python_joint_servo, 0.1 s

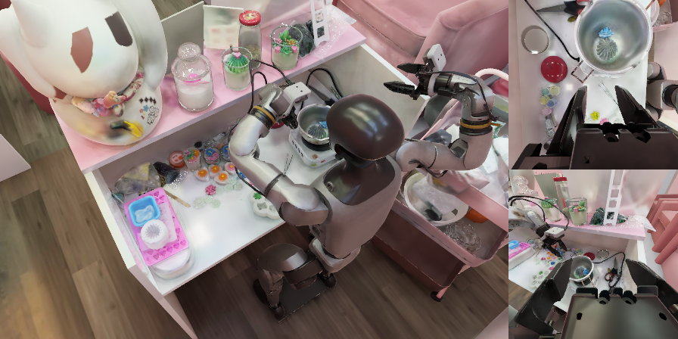R joints 40 -62 -106 -23 82 74 49, 165 -280 331, 88 36 -31, 36 -93 -5, 82. L joints -98 30 -61 7 -40 71 -59, 288 -51 174, 0 -46 -89, -100 -1 0, 40. Camera -235 423 1005, 45 -30 -84, -55 -84 1
right.servo_j([0.699, -1.079, -1.852, -0.402, 1.438, 1.291, 0.854])
right.gripper.move(0.082)
left.servo_j([-1.702, 0.522, -1.064, 0.130, -0.694, 1.238, -1.031])
left.gripper.move(0.040)

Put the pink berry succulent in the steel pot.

left.servo_j([-1.647, 0.634, -1.078, 0.050, -0.698, 1.213, -1.050])
left.gripper.move(0.041)
